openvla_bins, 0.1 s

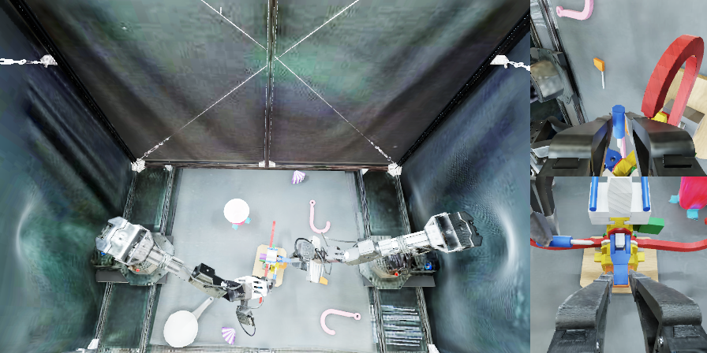R 91 302 1071, -79 20 58, 13 -87 48, 13. L 25 369 1040, 70 19 69, -72 16 68, 11. Camera 1240, 1 -44 -90

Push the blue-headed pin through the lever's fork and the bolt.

128 128 128 128 128 128 0 129 126 128 129 127 126 0
